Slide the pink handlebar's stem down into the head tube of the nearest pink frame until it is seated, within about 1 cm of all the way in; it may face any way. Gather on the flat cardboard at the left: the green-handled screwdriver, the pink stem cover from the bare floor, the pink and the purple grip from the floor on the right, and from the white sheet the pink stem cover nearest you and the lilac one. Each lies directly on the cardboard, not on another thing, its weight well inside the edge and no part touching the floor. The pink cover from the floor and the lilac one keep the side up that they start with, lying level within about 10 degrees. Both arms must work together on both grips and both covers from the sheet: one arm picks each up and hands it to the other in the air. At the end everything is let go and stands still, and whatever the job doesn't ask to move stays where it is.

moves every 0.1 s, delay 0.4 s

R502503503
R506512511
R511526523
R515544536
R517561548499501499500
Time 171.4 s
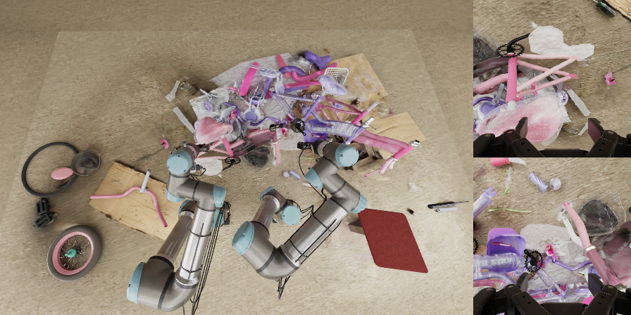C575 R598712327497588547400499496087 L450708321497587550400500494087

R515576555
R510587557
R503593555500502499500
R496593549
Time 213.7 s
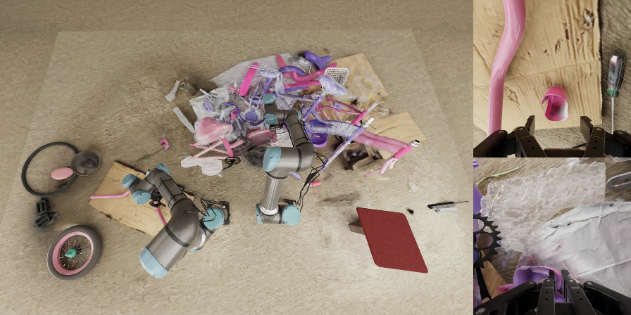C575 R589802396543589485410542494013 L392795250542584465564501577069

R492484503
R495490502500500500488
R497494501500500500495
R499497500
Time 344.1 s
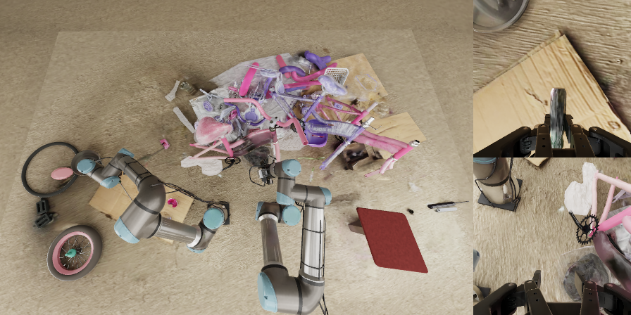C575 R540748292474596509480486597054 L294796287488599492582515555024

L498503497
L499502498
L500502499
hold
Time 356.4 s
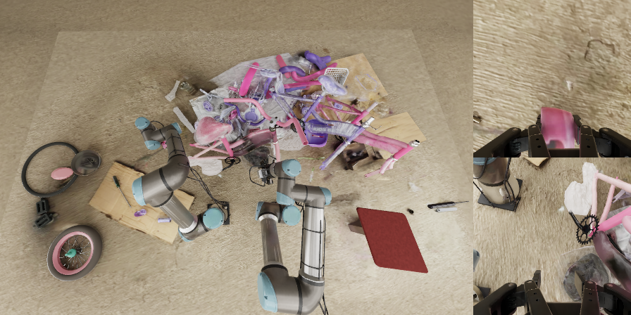C575 R540748292474596509480486597054 L364806362500600500580500561044

L500492500
L500496500
hold
hold
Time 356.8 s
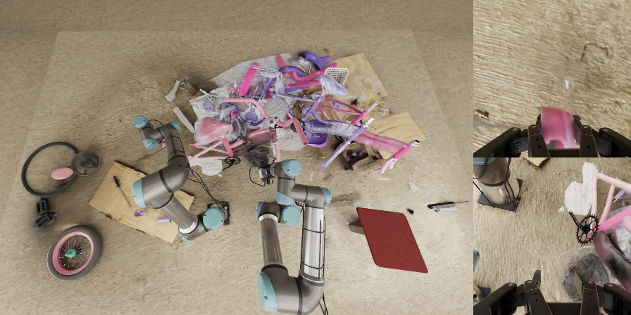C575 R540748292474596509480486597054 L364801362500600500580500561044

hold
hold
hold
L490501491500498500490
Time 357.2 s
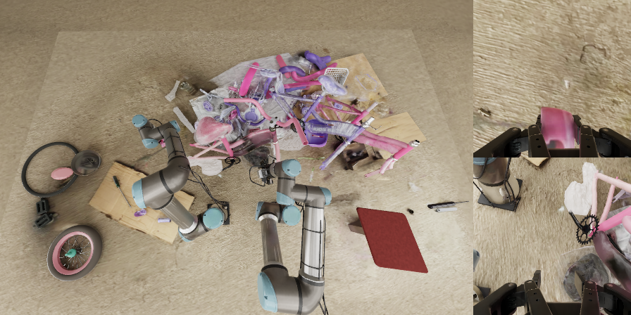C575 R540748292474596509480486597054 L364800362500600500580500561044

L465501465500494500490
L431501426500487500490
L400500381500481500490
L414500394500483500490
L437500418500487500490
L432500396500484500490
L424500365500481500490
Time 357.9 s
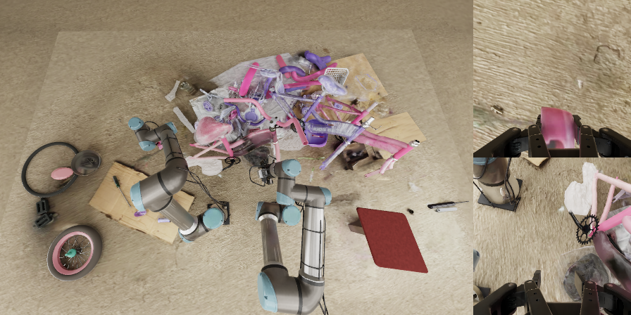C575 R540748292474596509480486597054 L354800352500600500575500566044

L436500382500483500490
L454501409500487500490
L457501398500486500490
L460501391500485500490
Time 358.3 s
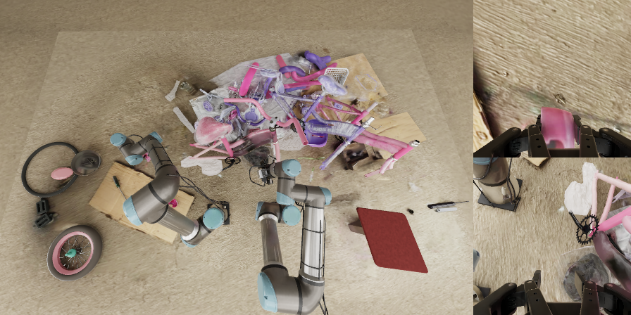C575 R540748292474596509480486597054 L335800327500600500566500575044

L465501397500486500490
L475500421500490499490
L486500449500493499490
L493500472500497499490
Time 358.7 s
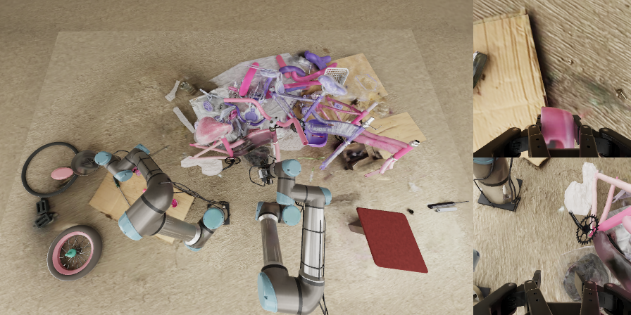C575 R540748292474596509480486597054 L322800301500600500555500583044

L497501486
L499501493
L500501497
hold
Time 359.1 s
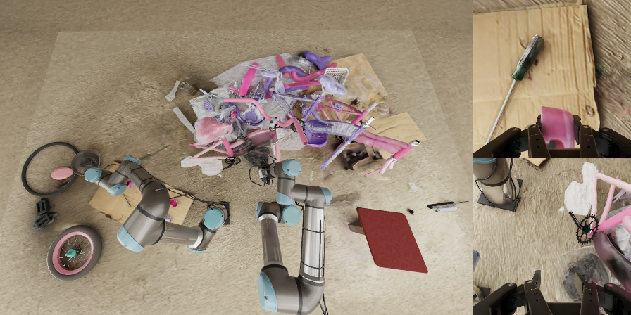C575 R540748292474596509480486597054 L316799283500600500548500588044

hold
L501506500
L501511501
L500517501
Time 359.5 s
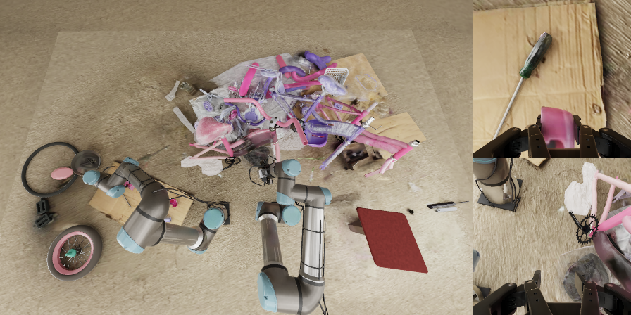C575 R540748292474596509480486597054 L315799281500600500548500588044

L500521501
L500522501
L500522501
L501520501
L501518501
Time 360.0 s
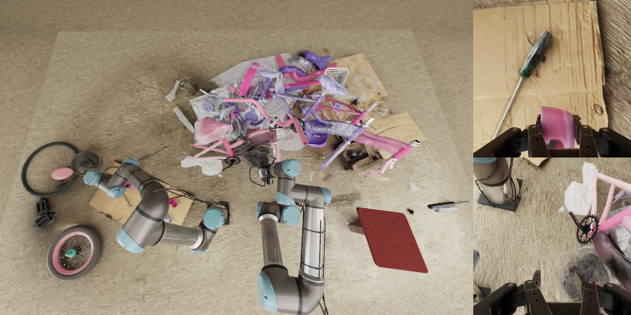C575 R540748292474596509480486597054 L315802281500600500548500588044

L501516501
L501514501
L500511501
L500508501
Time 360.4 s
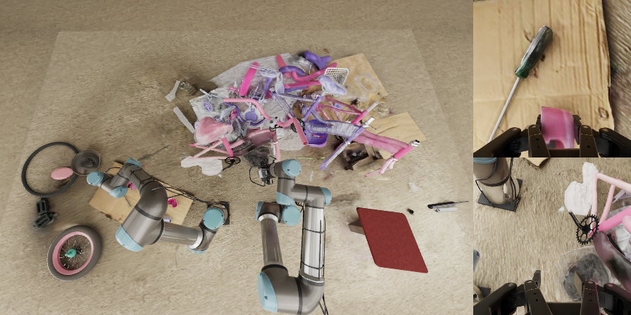C575 R540748292474596509480486597054 L315806281500600500548500588044

L500505501500500500525
L501504501500500500525
L501503501500500500525
L501502500500500500525
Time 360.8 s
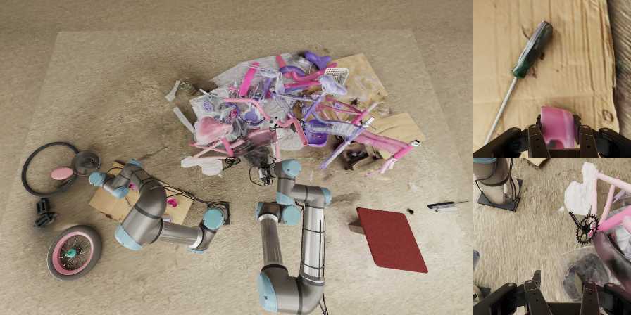C575 R540748292474596509480486597054 L315809281500600500548500588044

L501501500500500500521
hold
hold
hold
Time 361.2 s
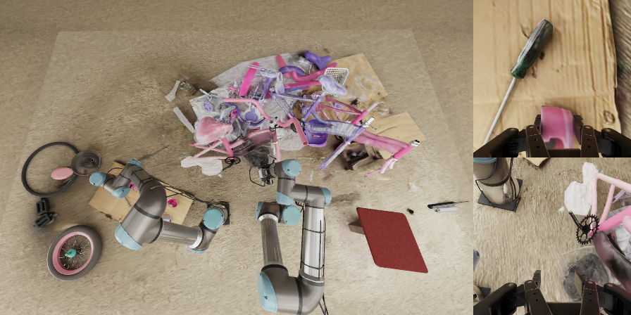C575 R540748292474596509480486597054 L315810281500600500548500588066

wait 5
L499493500
L499487500
L499481501
L499477501
L499480501
L499479500
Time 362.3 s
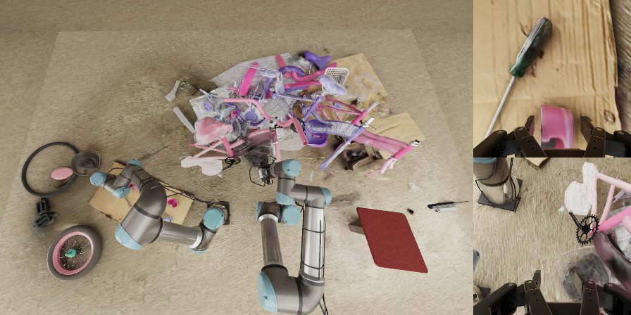C575 R540748292474596509480486597054 L316810281501600500548500588070

L499478500
L499476500
L499475500
L499474501
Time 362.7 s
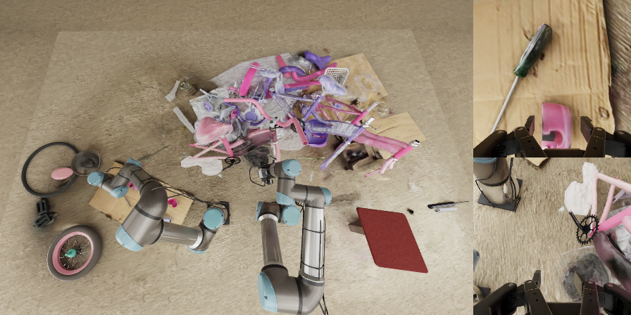C575 R540748292474596509480486597054 L316805281501600500548500588070

L499474501
L499478500
L499478500
L499478500
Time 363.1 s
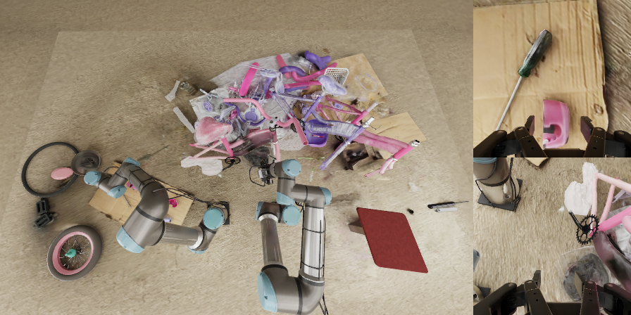C575 R540748292474596509480486597054 L316800281501600500548500588070

L499476500
L499475500
L499478500
L499484500
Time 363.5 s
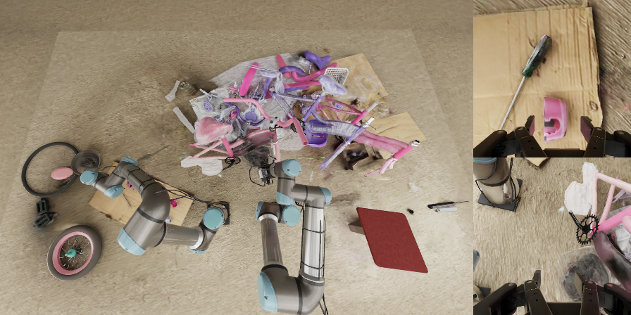C575 R540748292474596509480486597054 L316794281501600500548500588070

L500490500
L500494500
L500496500
L499498501
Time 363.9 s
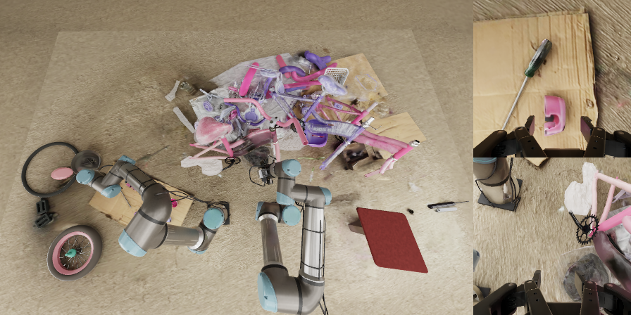C575 R540748292474596509480486597054 L316789281501600500548500588070

L499498501
hold
hold
hold
